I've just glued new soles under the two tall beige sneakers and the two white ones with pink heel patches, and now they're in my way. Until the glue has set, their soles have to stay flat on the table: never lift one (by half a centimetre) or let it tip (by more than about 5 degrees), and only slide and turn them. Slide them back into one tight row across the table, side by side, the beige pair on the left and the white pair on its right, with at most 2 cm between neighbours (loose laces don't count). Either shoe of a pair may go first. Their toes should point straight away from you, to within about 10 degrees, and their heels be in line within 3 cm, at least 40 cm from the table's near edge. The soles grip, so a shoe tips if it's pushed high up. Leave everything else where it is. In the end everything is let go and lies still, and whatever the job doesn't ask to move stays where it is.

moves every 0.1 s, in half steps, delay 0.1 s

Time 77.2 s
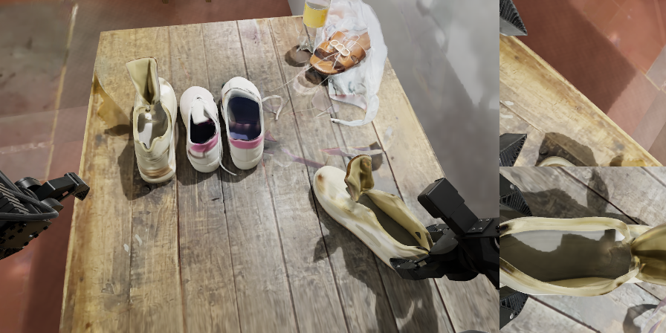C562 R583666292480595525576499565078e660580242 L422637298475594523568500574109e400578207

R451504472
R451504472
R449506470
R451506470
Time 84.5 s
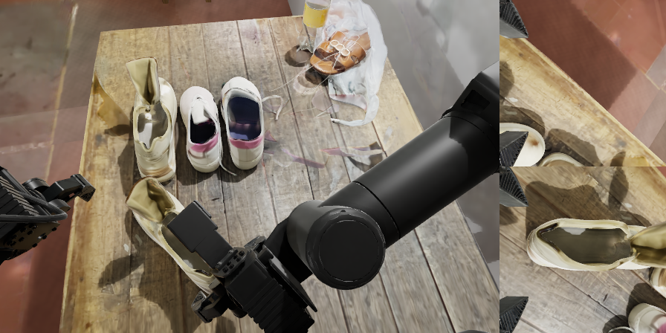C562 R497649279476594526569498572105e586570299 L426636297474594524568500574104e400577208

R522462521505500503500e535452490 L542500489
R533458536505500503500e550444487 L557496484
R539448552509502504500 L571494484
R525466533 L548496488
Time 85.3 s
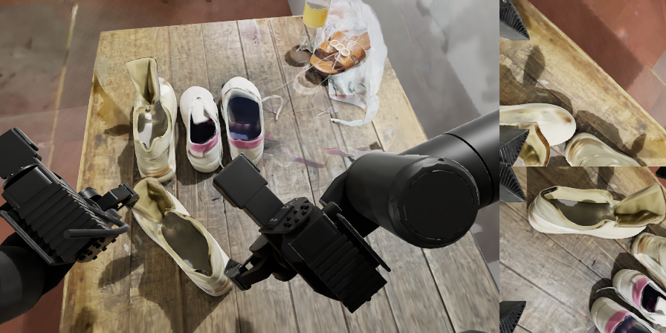C562 R510635292473592530569497572109e604558295 L446634293475594523567500574102e402571217

R531484542498502498500 L546502488
R536486549493500496500 L558506487
R540480567493502496500 L572510482
R526486547 L548508486e523462544
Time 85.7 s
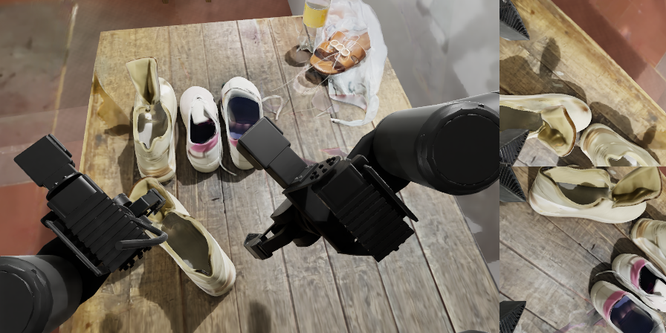C562 R517632301475593527569498573109e612556291 L456634291474594524567500574102e405565226

R516488545495502497500 L548512486e528462549
R515490551491498496500 L555514484
R516488563491500496500 L568520479
R510494537 L571524477
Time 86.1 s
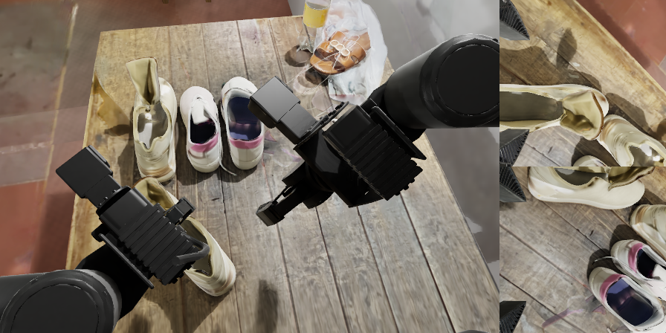C562 R521630310477595522568500573109e613555291 L467637288474594524567500574102e411558239

R503498513 L567526478
L558524480
L543518483e537524554
L534518487e529526542
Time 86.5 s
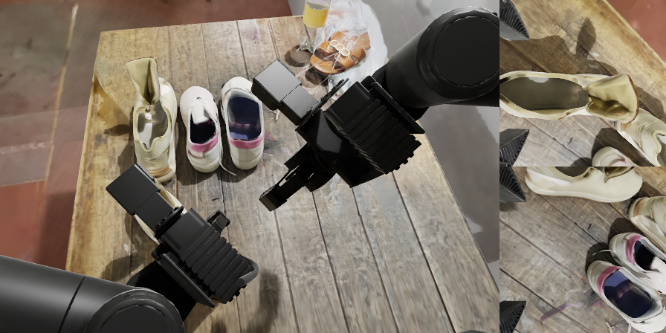C562 R522629314478595521569500573109e613555291 L479641285474594524568500574102e422557255

L530520486
L525516489
L520512492
Re499488496 L516510493
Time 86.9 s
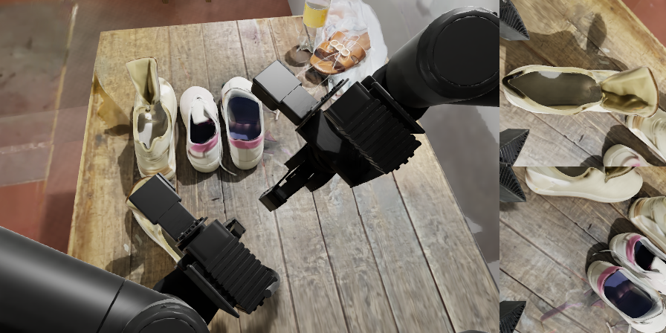C562 R522629314478595521569500573109e612555291 L484644283474594523568500574102e428561262

Re499488496 L513508495
L513508495
L513508497
L513508497
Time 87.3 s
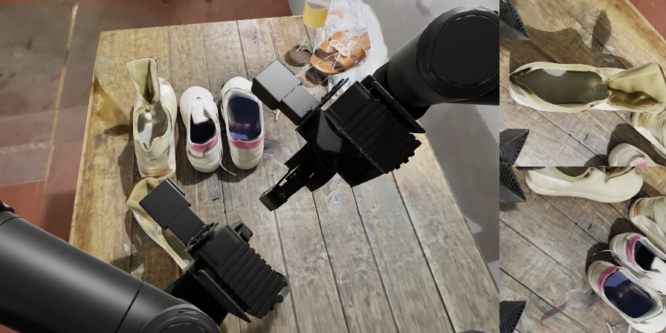C562 R522629314478595521569500573109e612553290 L487645282474594523568500573102e432561265

L509506498
L504502499
hold
hold
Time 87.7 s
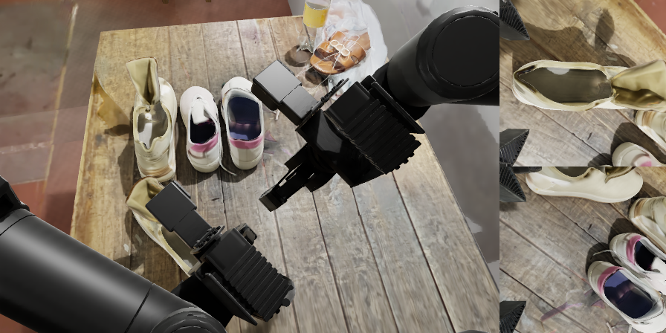C562 R522629314478595520569500573109e612553290 L488646282474594523568500573102e434562267

hold
L500530502500504498500
L497560505500510498500
L491556496498508502500
L491548496
L494546501
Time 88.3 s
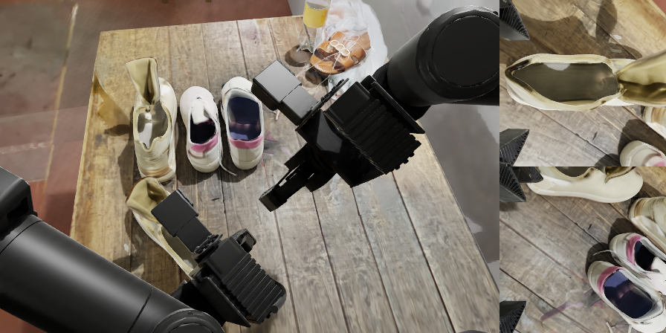C562 R522629314478595521569500573109e612553290 L488655283477594526572499570102e433566268

L492546500
L494536501
L494528499
L496524499
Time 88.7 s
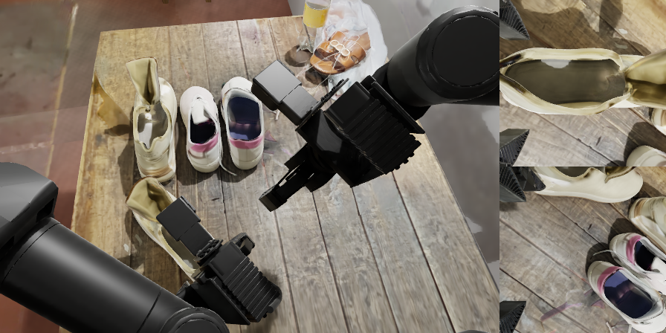C562 R522629314478595521569500573109e612553290 L487662283477594525572499570102e435569269

L496520499
L496518499
L496516499
L496516501e496518499
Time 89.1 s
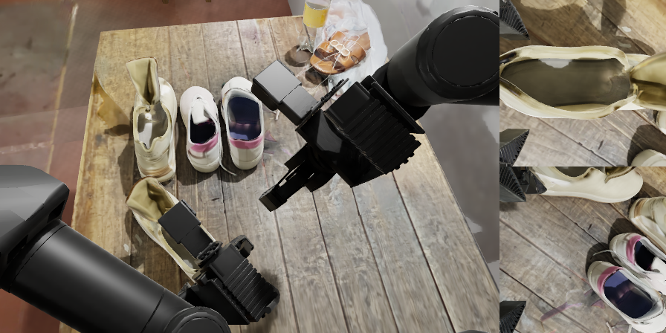C562 R522629314478595521569500573109e612553290 L487666283477594525572499570102e435571270

L498516502e496518499
L495514497
L497506497
hold
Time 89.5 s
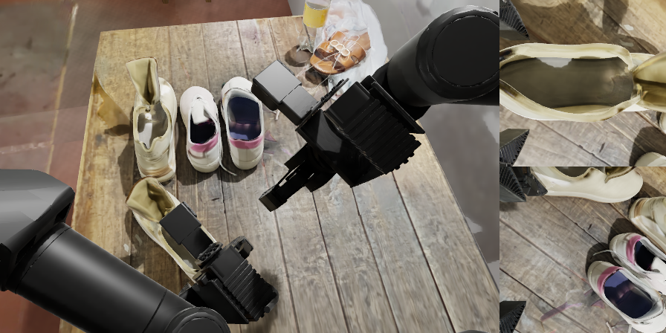C562 R522629314478595521569500573109e612553290 L487668284477594525572499570102e435574270

hold
hold
L498502500498500502460
L498502500498500502460
L500500500500500500464
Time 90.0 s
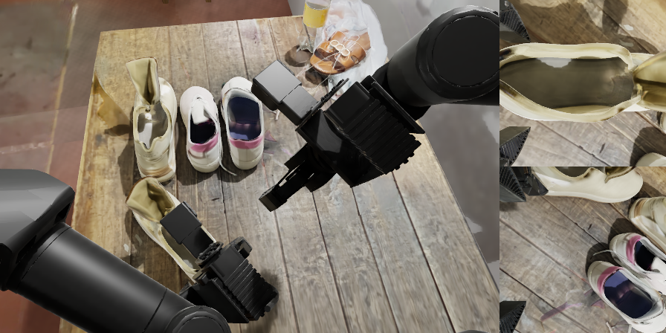C562 R522629314478595521569500573109e612553290 L487668284476594525572500570089e435574270

L500500500500500500480
L502500500500500500485
L502500500500500500485
L500500500500500500485
L500494500
L500488500
L502490500
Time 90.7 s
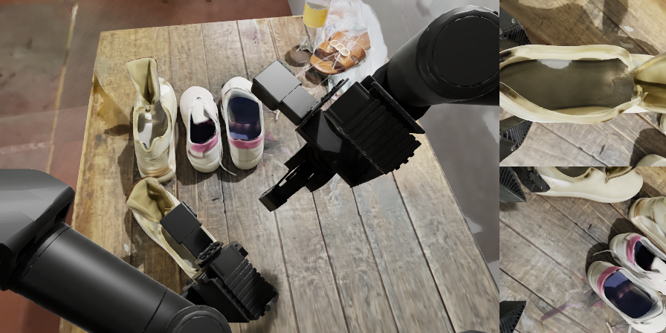C562 R522629314478595521569500573109e612553290 L487668283476594524571500570077e435574270

L500494500
hold
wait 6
L493498503498500498490
L487500503497500495490
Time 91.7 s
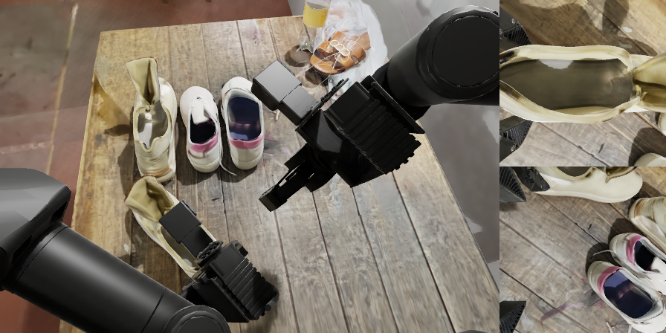C562 R522629314478595521569500573109e612553290 L486667283476594524572500570077e434573269

L473500508
L465500508497498497490
L457500511
L449502515
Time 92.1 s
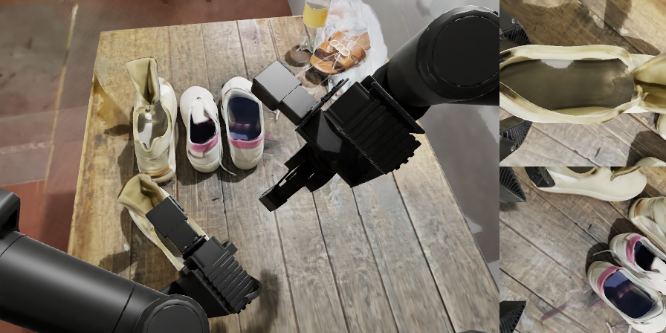C562 R522629314478595521569500573109e612553290 L482666284480595522573499569077e426572262

L447502517
L447502517
L448500519500500500490
L450500521e461498446
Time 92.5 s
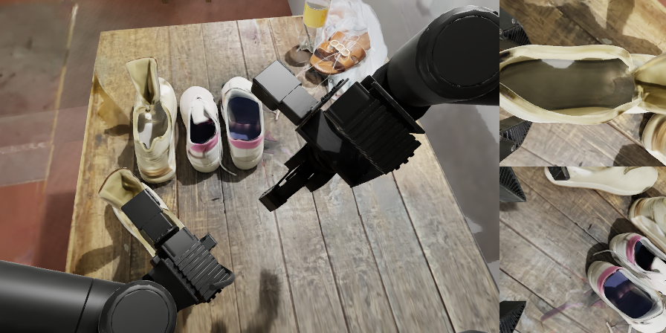C562 R522629314478595521569500573109e612553290 L473667287480596521573500569077e417569253

L451500526502500500490
L451500526502502500490
L451500526502504502490
L451500528502504502490
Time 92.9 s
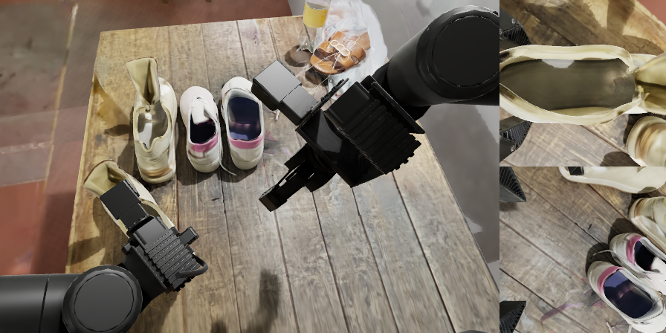C562 R522629314478595521569500573109e612553290 L465667290481596522575500566077e410568243

L454500530502504500490
L454498532502504500490
L455498535502506500490
L457500535502506500490
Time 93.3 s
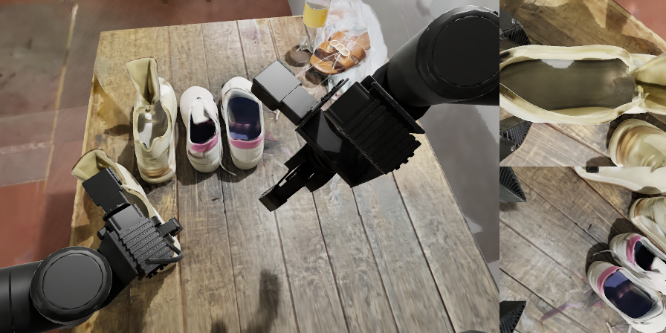C562 R522629314478595521569500573109e612553290 L457667295482596523578500563077e407567236

L457500537502508502490
L458498538502508502490
L458498540502508500490
L458498540500508500490
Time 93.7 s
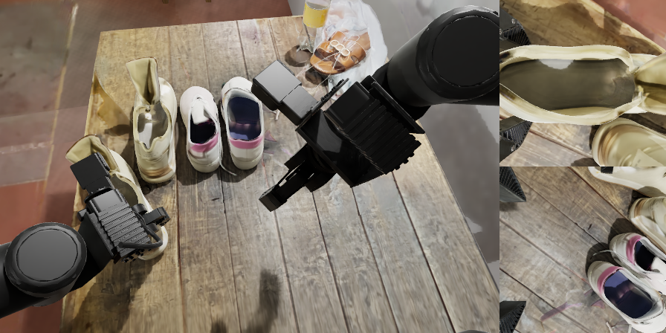C562 R522629314478595521569500573109e612553290 L450667302483596524582500557077e406567233

L460498540500510502490
L461498542502510502490
L463500543502510500490e503500507
L464500541502510500490e502500509
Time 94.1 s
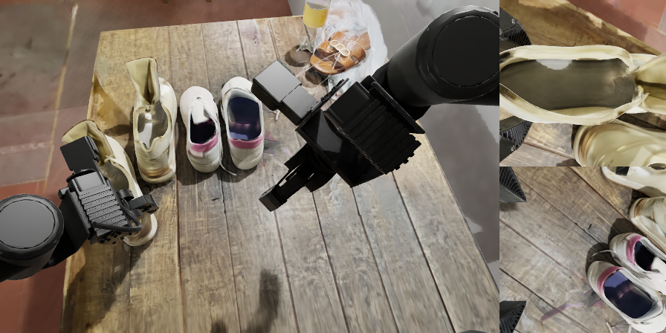C562 R522629314478595521569500573109e612553290 L443667309486596526587500550077e406565233

L465498543502510502490
L467498544502512502490
L469498546502512500490
L469500544500512500490
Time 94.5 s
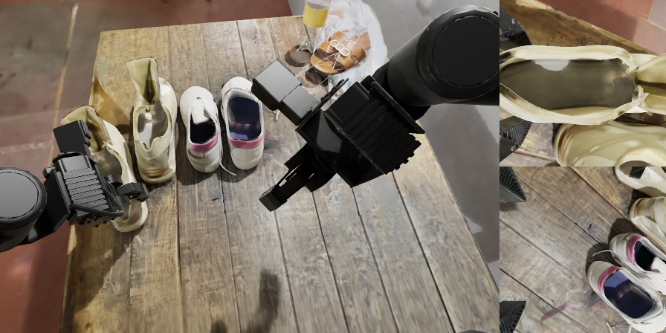C562 R522629314478595521569500573109e612553290 L438667317488596527591499542077e408564236

L469500544500512502490
L469498546502512502490
L469498546502512502490
L471498545502512502490
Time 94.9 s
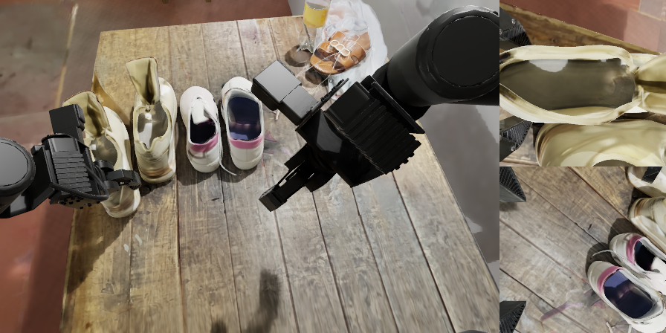C562 R522629314478595521569500573109e612553290 L433667325491596528594499533077e411563241

L473498547502512502490
L475500546500512500490
L483500531500508502490
L484498525502506502490
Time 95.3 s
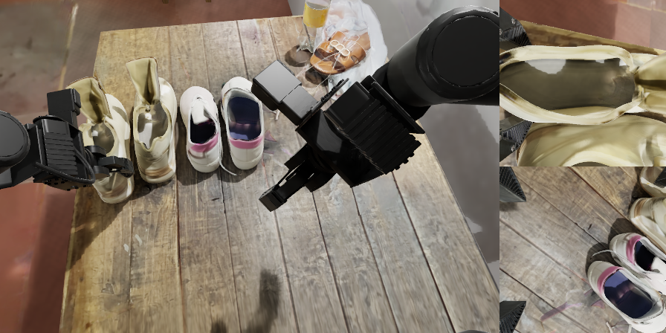C562 R522629314478595521569500573109e612553290 L428666333494596529597499524077e415562247

L484500525502508500490
L484500527502506500490
L489498522500504502490
L492498517
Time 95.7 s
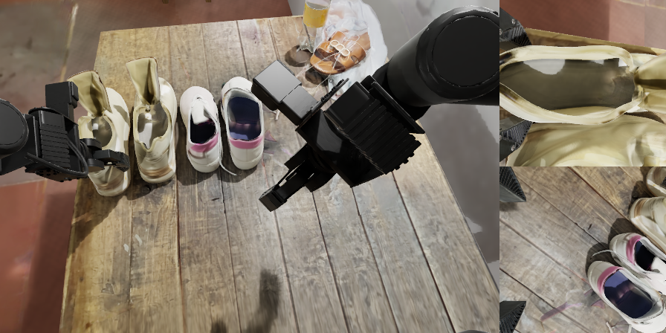C562 R522629314478595521569500573109e612553290 L426666337495595529598499519077e417562250

L492500519502504500490
L490500516502506500490
L490500516
L492498519500504500490
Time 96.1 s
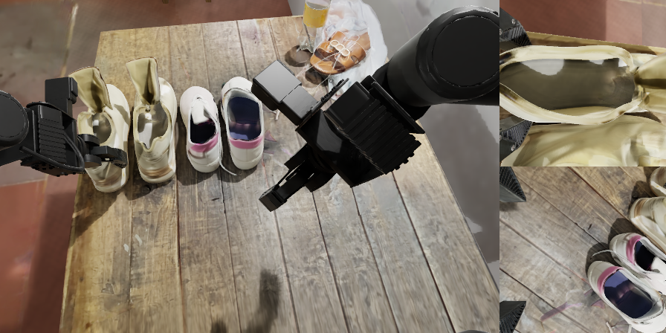C562 R522629314478595521569500573109e612553290 L425666339496595530599499516077e418562253

L493500513
L496500507
L499500504
L499500504
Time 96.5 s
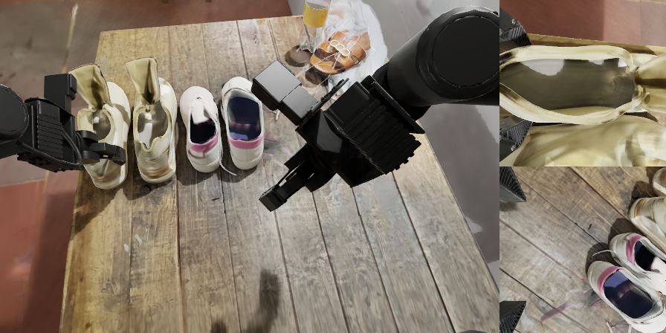C562 R522629314478595521569500573109e612553290 L424666341496596529599499515077e420562254

L499500504
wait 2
L500504502
L500508502
L500506502500500500514
L500502500500500500508
L500500500500500502505
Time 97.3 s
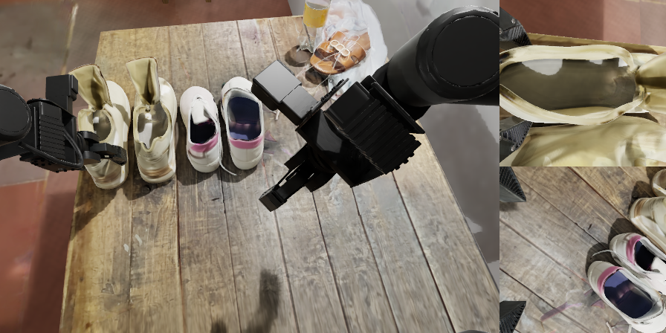C562 R522629314478595521569500573109e612553290 L424667341496595530599499515080e420563255

hold
L501502496
L501502496
L501502496
L503482488
L503464480
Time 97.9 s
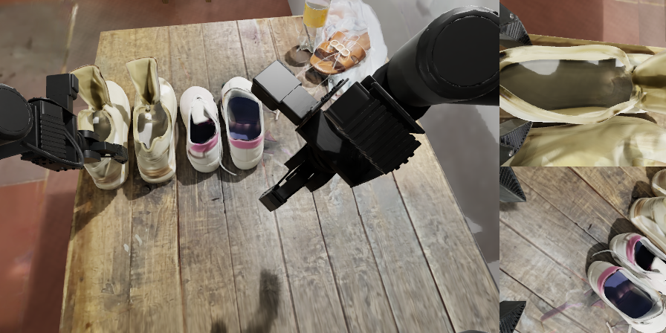C562 R522629314478595521569500573109e612553290 L424667341495595530599500515084e420562254

L503434470
L505416462
L505398462502500498524
L505390460503500497524
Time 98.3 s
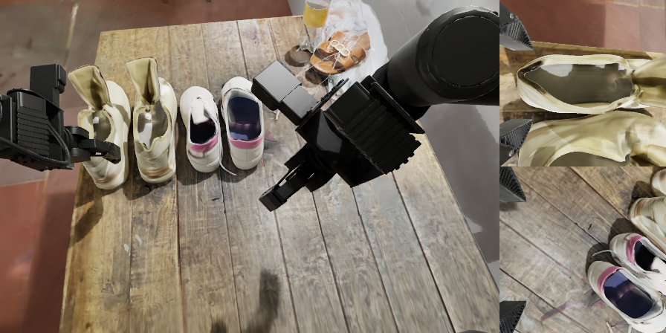C562 R522629314478595521569500573109e612553290 L425653335495596529599500515085e416556247

L507408450502500498520
L510430441502500502509
L507468459
L503488486
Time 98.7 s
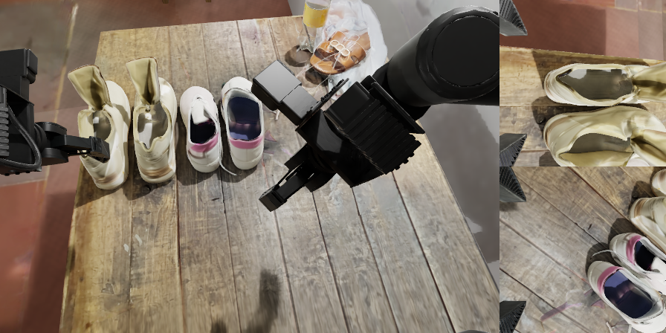C562 R522629314478595521569500573109e612553290 L426637325495595530599500515109e412551235

hold
L498502498
L498504498
L498504498
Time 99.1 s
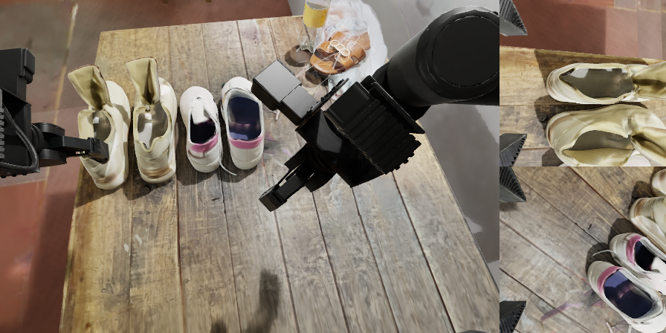C562 R522629314478595521569500573109e612553290 L427636324495595530599500515109e411551234

hold
hold
hold
hold
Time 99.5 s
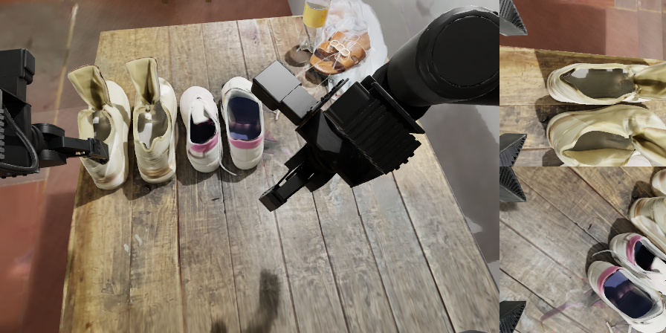C562 R522629314478595521569500573109e612553290 L426637324495595530599500515109e411551234

hold
hold
hold
hold
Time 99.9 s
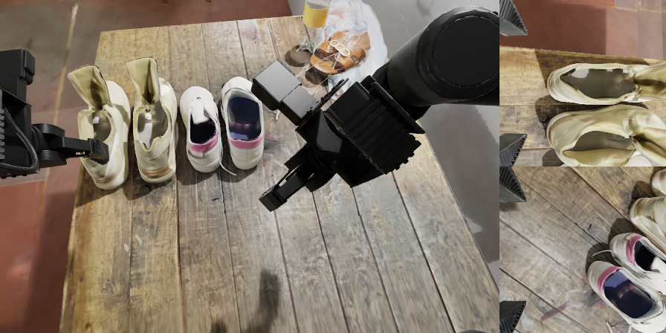C562 R522629314478595521569500573109e612553290 L426637324495595530599500515109e411551234

hold
hold
hold
hold
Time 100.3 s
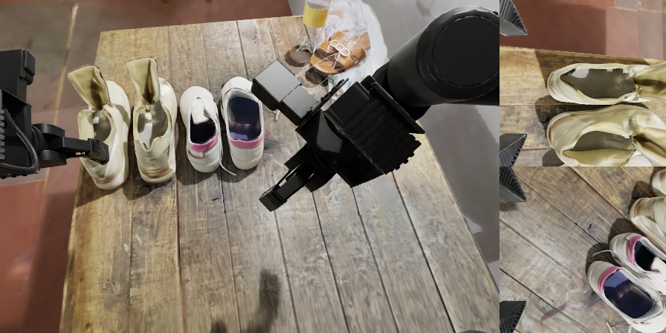C562 R522629314478595521569500573109e612553290 L426637324495595530599500515109e411551234

done
